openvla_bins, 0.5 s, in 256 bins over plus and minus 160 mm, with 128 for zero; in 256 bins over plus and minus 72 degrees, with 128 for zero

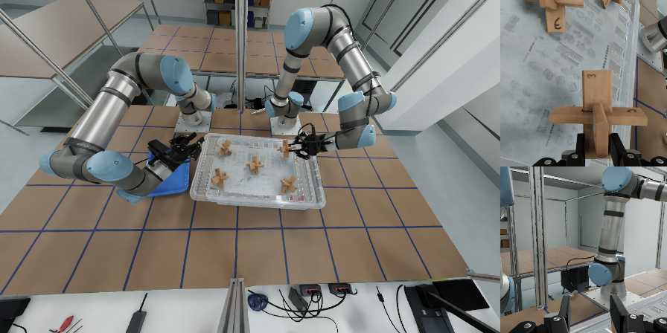R -223 -124 598, 55 -70 46, 83 50 -24, 42. L 213 -97 724, -65 3 76, -16 -98 -11, 28. Camera 819, 6 -49 -87

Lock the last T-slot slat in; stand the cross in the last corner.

128 128 128 128 128 128 124 128 132 134 128 128 128 114
